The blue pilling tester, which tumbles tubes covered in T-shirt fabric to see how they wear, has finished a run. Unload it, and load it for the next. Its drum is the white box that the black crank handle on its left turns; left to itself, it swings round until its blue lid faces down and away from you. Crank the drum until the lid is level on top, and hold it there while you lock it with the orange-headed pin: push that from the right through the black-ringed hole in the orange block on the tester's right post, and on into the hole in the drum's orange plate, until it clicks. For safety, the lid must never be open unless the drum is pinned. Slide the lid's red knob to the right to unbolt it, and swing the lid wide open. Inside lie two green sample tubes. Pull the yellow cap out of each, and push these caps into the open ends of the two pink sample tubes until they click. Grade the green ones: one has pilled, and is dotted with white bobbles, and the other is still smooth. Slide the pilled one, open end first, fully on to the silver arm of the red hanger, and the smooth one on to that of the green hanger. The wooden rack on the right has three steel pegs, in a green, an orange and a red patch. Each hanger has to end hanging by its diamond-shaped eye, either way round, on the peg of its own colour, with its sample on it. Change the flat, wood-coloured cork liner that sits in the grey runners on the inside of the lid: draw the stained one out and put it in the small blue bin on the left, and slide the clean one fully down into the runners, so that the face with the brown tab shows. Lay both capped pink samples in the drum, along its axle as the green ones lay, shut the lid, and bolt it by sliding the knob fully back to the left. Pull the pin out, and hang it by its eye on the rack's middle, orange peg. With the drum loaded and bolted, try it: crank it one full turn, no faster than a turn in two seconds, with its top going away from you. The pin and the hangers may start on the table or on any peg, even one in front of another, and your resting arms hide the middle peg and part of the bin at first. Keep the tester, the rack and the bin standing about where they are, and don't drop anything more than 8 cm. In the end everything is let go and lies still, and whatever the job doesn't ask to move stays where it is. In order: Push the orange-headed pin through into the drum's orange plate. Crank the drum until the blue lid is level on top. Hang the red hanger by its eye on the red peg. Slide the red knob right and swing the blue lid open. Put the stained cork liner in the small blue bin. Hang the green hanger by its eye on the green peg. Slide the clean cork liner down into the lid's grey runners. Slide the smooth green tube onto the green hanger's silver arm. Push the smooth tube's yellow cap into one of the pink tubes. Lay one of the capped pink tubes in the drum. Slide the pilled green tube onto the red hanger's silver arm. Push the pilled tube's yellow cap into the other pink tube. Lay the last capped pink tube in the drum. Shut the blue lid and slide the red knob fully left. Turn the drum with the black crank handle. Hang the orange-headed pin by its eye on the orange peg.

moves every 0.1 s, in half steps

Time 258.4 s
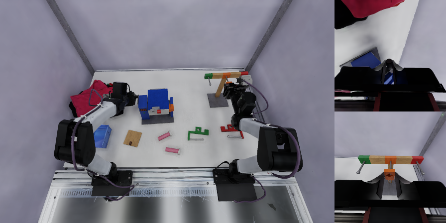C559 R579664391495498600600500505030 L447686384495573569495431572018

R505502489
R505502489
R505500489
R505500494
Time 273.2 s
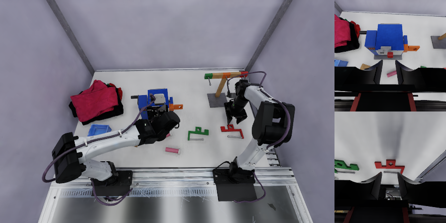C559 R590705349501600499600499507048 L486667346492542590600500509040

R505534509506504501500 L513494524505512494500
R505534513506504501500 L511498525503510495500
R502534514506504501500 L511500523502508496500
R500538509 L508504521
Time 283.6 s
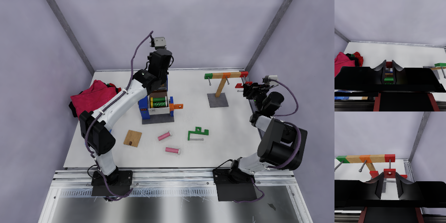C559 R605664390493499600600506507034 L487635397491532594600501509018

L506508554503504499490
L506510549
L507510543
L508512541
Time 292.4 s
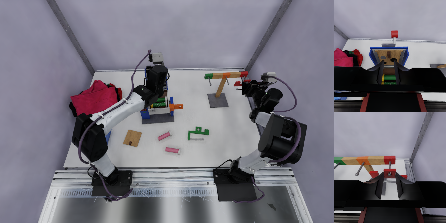C559 R605665395491501600599506509034 L484649391492530595600503508030

R497500512 L503488532509502495500
R499498506 L496480538509498495500
R499496502 L492476532509498495500
L492470527511498494500
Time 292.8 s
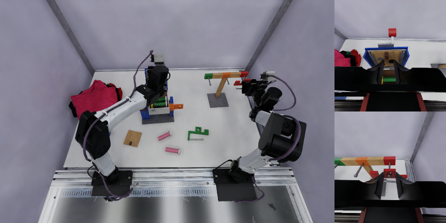C559 R605665396491501600599506509034 L484652394492531595600503507030

R500498500502500501514 L493464519511498494500
R500498500502500501513 L494460517511498494500
R498498499500500500513 L493464515511498494500
L493464515511498494500
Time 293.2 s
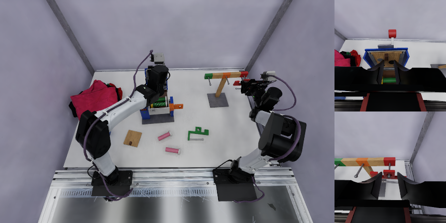C559 R605665396491500600599506509046 L484652395493530595600502507030

L494466513509498495500
L496472509506498496500
L497480505506500496500
L499494502
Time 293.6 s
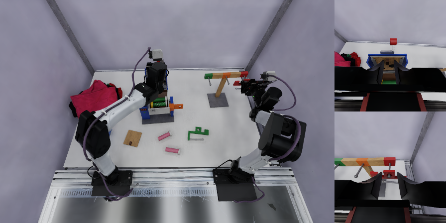C559 R605665396491500600599506509046 L484647397493526596600500508030

L499504497
R495504469500496500500 L497506497
R492504437500492500500 L497506497
R470516411499486502500 L497506497
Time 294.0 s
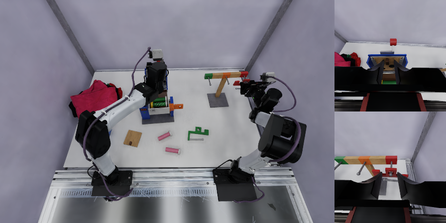C559 R603666393489501599599506511046 L484647397493525596600500508030

R455522398501480503500 L497506497
R422548402488474512500 L497506497
R395576407476468520500 L497506497
R376604401446470532500 L497506497
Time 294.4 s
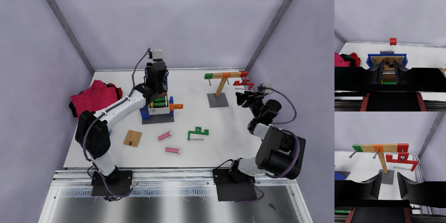C559 R594671379478505598597510521046 L484648397493525597600499507030

R362628392419472542500 L497504497
R375624394405482538500 L497502497
R397622395398494530500
R418620396390508519500
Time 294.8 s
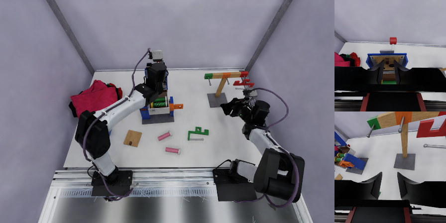C559 R574682366463533587591531526046 L484648396493525596600500507030

R433602403386516509500
R434582404382520498500
R434574399378524488500
R433570407381522476500
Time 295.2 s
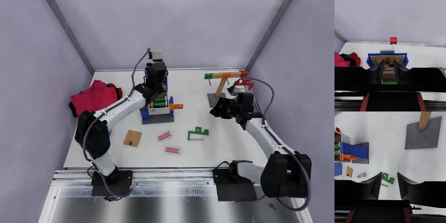C559 R559687358465570563592539509046 L484648396493526596600500507030

R435568413386518465500
R457560421404518460500
R476548427418518458500
R494538431433518460500
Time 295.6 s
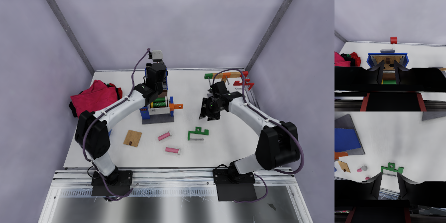C559 R547694351478593528597524494046 L484648396493526596600500507030

R498530437441516460500
R491528454451512464500
R485528466458508467500
R494544471466508473500
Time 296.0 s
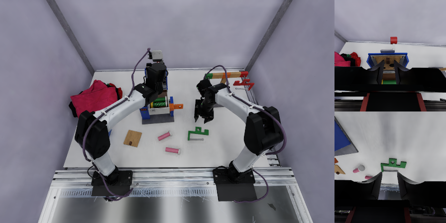C559 R541697348492599510599509490046 L484648396493526596600500507030

R504560469471508478500
R518550466477508483500
R520534472484506486500
R519520473487506490500
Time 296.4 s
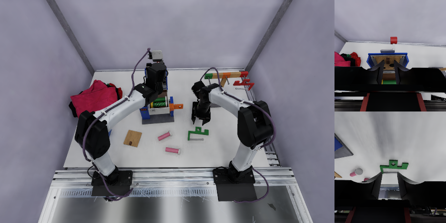C559 R540702348496600504599504488046 L484648396493526596600500507030

R519516473489504490500
R519516473489504490500
R519516473489504490500
R519516473489504490500
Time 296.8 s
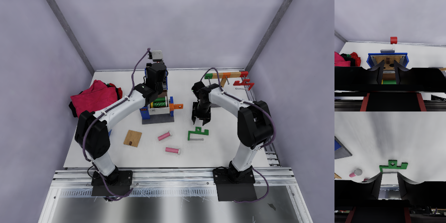C559 R541702347498600503599503487046 L484648396493526596600500507030

R515514478490502493500
R509508485494502495500
R504504491
R502502496
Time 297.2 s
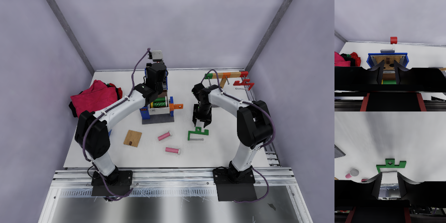C559 R542704345501600500599499485046 L484648396493526596600500507030

hold
hold
hold
R497520507502498501500 L502498501500500500478
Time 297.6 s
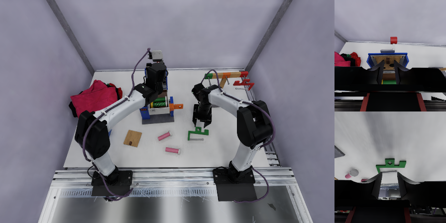C559 R543704344501600500599499485046 L484648396493526596600500507027

R492540512504498502500 L502498501500500500478
R493556510 L500498500500500500485
R492558512505498503500 L504498502
R494550513505498503500 L504498502
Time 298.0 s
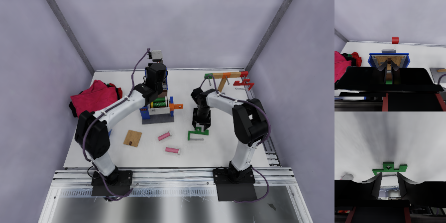C559 R543712342503600496599497486046 L483648396492526596600501509010

R494542513505498503500 L504498502
R494528513505498503500 L504498502
R494514513505498503500 L504498502
R496508509 L501490498497500501500
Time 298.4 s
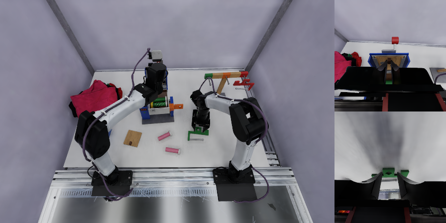C559 R543716343502600496599497486046 L483648396492526596600501509010

R495502511 L498482495494502504500
R496502509 L494468495494502504500
R496502509 L492456498494500504500
R497502507 L494438504
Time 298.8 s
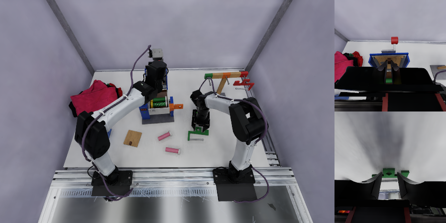C559 R543716343502600497599498486046 L483646395493530595600503507010

R497500505 L493422510
L491422514
L492436516
L492454516495498506500
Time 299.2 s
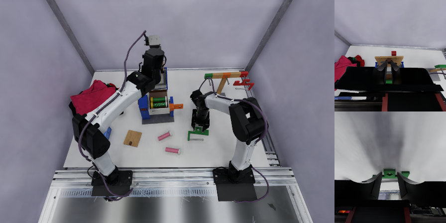C559 R542716344502600498599498486046 L483630396494526596600499507010

L492470518491498509500
L493492515490498508500
L492500512491496509500
L491508514492496507500
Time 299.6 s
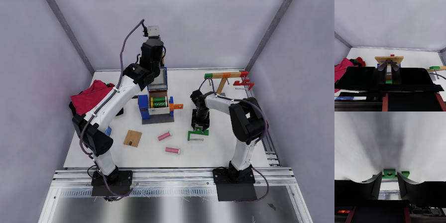C559 R543716344502600498599498486046 L483622397495526596600499506010

L492508516495494506500
L494506517497494505500
L492504516497494505500
L494502517497494505500
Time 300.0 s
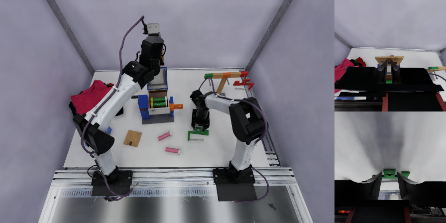C559 R543716344502600498599498486046 L483620397495526596600498506010

L494502517498494504500
L494502517498494504500
L492510516497494505500
L492514516497494505500
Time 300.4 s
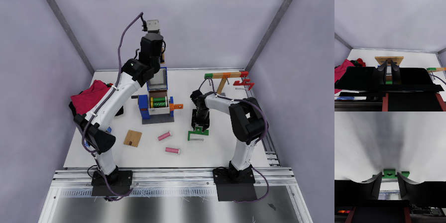C559 R543716344502600498599498486046 L483617397495525597600497506010

L492520516497494507500
L492522516495494506500
L492522516495494506500
L492522516496494505500
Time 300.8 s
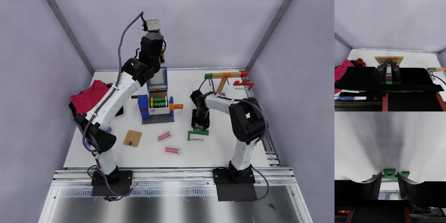C559 R543716344502600498599498486046 L484617398495525597600498506010

L493520515497496505500
L491514509
L494504504
L496502500
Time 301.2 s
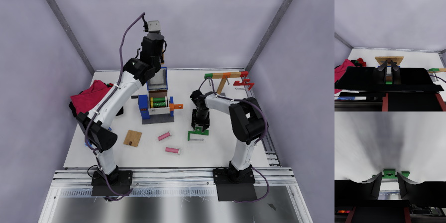C559 R543716344502600498599498486046 L483619399494526596600499507010

hold
hold
hold
hold
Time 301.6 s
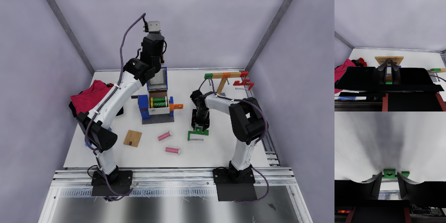C559 R543716344502600498599498486046 L483620399493527596600501507010

hold
L500494500
L500492500
L500494500
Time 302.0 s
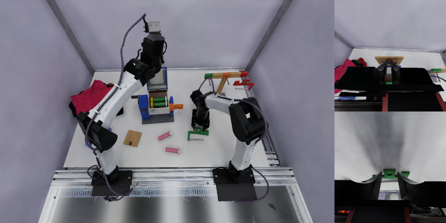C559 R543716344502600498599498486046 L483620399493527596600501507010

L501494498
L501496498
hold
hold
R500500500500500500460 L490496469497496503491
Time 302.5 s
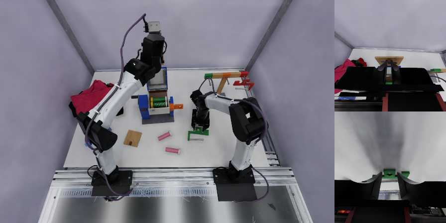C559 R543716344502600498599498486040 L483620400493526596600500507010

R499500502500500500460 L479498440492494507491
R500500500500500500466 L446526418481490518492
R499500502500500500468 L415548403473488525492
R499500502500500500468 L392570400465486528492
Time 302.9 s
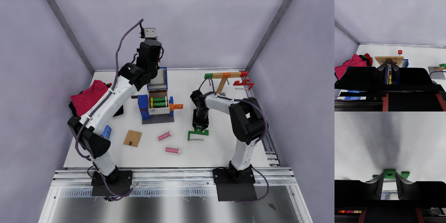C559 R543716344502600498599498486034 L475624390486533594599509511010

R499500502500500500468 L380590403462484531492
L374600406457482531492
L363604410454480532492
R499468502 L366602409453482529492
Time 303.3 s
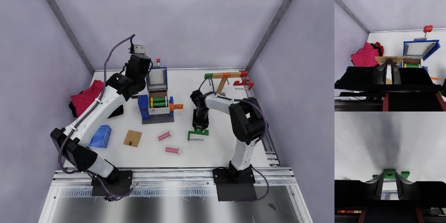C559 R543716344502600498599498486034 L457637377474546585596524516010

R499438502 L370600409452484527492
R501418518521494503490 L374600406449486525492
R502404534543488507490 L377600408448490522492
R498404552574482512490 L380602407445492519492
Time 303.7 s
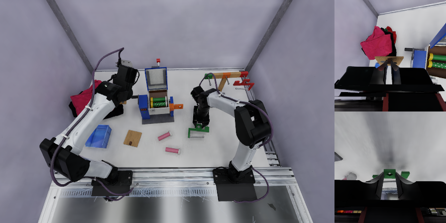C559 R542707346499600508599501489034 L437651365460559570590539519010

R495416564594476515490 L381606405444496516492
R499428568606474514490 L381604405444496512492
R500426577613474513490 L383602404443498509492
R506402587623480511490 L384598409446494503492
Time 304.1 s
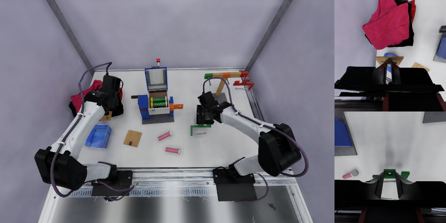C559 R544699349490587548599509505034 L416665353451570551586548516010

R512374594633484508490 L385596411449490501492
R520344600636492506490 L412600424459490499492
R528322601637498504490 L438602438467494496492
R535314600629508502490 L476572467480502495492
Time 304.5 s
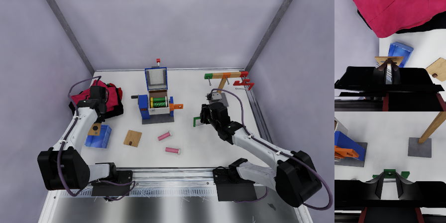C559 R547686358483549585598505517034 L400680341447579531584552513010

R544314595621514501490 L494536489491504496492
R553340595599520500490 L503512503
R557366592581524500490 L505508503
R539406591555518499490 L506510496495502496492
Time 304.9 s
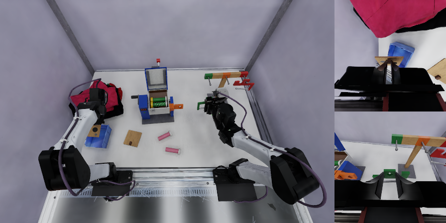C559 R553672372490514598599496511034 L400682341447579531585552512010

R524432586538512500490 L507510494494502495492
R513436563530506503490 L505510494493502497492
R504424544530502507490 L503508493495502497492
R503424523527500508490 L502508492494500499492
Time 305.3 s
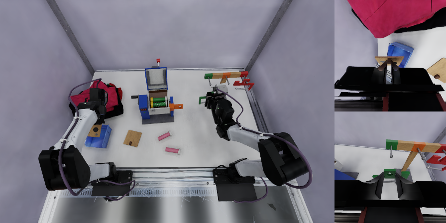C559 R555672379494510599600493506034 L400683341449580532585551511010

R501434516525500507490 L502506492
R501440516522500506490 L502506492
R504440515521500507490 L501504494
R502446514519500507490
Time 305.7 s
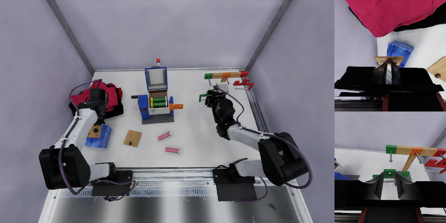C559 R555668381494505600600494506034 L400684340449581530586551510010

R502460510515500505490
R498476504510500502490
R498490499
hold
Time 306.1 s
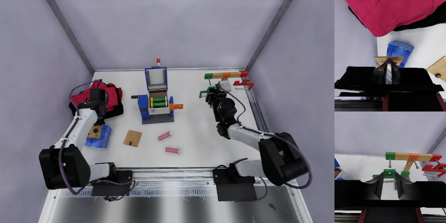C559 R555663382494498600600496506034 L400684340449581529586551510010

R498504499
R498506499
R501506498
R501506498
R498506499
R498506499
R501506498
R501506498
R501506498
R500506500
R501506498
R500506500
R498506499
R500506500
R500504509 L501508507504504500492
R501506518496502500490 L504516515509508500492
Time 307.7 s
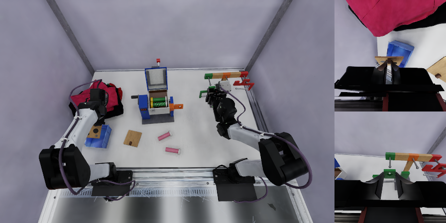C559 R555663382494499600600495506034 L400684340448581529585551510010

R497504525 L503532517509508500492
R498500532 L504538520509508500492
R500496524 L503540523511506501492
R503496517 L503540523509506500492
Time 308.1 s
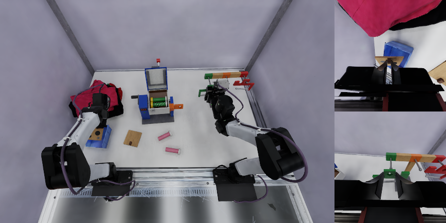C559 R554665385494501600600495506034 L400691339448580530585551510010

R505496509 L501534522509506500492
R503494508 L501528518507506499492
R503494508 L501520516504506500492
R503494508 L505520513503506497492
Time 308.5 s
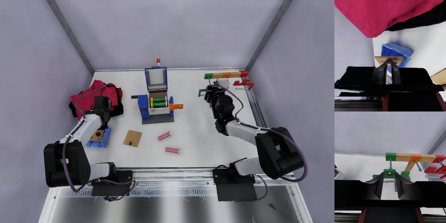C559 R555664385495500600600495505034 L399695339446579531584553510010

R504496506 L508524510501506494492
R503498503 L510528507501504494492
L513532506500504491492
L516536503498506490492
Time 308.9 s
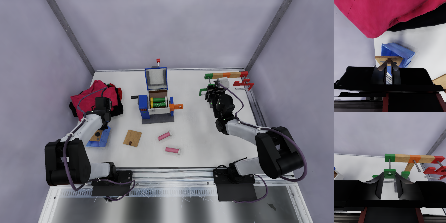C559 R555664386495500600600495505034 L398696339444577530582556510010

L519534502499504488492
L521530503498506486492
L520530500498504486492
L521528498498504486492
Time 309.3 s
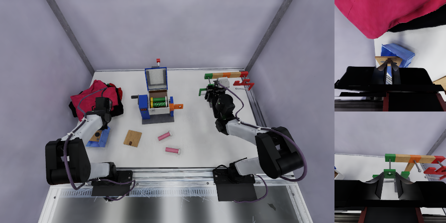C559 R555664386495500600600495505034 L398696340443576531582557510009

L522528499498506486492
L522528499498506486492
L521528498498504486492
L521528498498504486492
R500500504 L521528498498504486518
R501498507 L521528498498504486518
R501498512 L519526498498504486516
R500498513500502500490 L508504506501502494500
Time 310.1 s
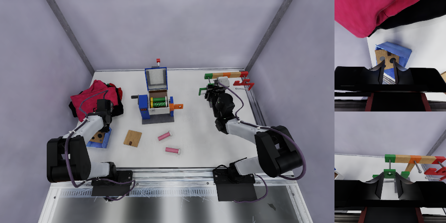C559 R555664387495500600600496505034 L401701338450581529586551507026

R500498515 L501462498498502499500
R499500513 L498436486493500501500
R501500512 L497420479488500501500
R502500505 L495412491497500503500
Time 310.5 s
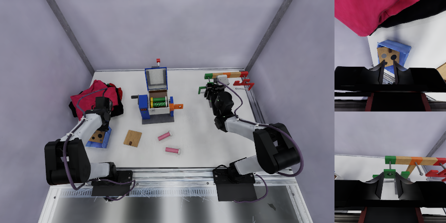C559 R555664389496501600600496504034 L402696338452583528587549505026

R503500503 L495424497500500504500
L494438499502500505500
L492444503
L493446506505500504500
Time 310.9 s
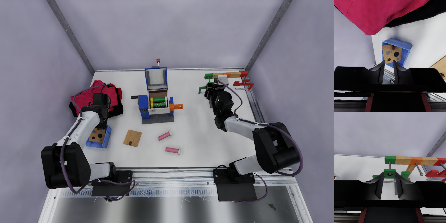C559 R555664390496501600600495504034 L401690338452583527587549505026

L492448507506500505500
L492452507508500506500
L492452507508500506500
L491452509508500506500
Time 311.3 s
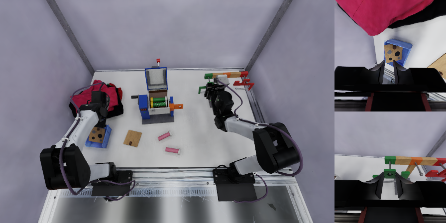C559 R555664390496501600600495504034 L401687338452583528587549506026

L492450512508500506500
L493456510506500505500
L493462506506500505500
L494468504505500504500
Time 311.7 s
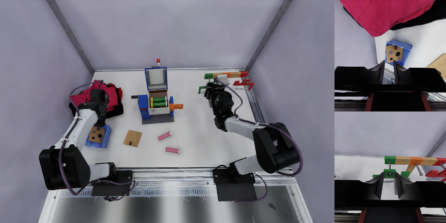C559 R555664390496501600600495504034 L401685339452582529587549506026

L492470503505500504500
L494470504505500504500
L493470506506500505500
L494472504506500505500
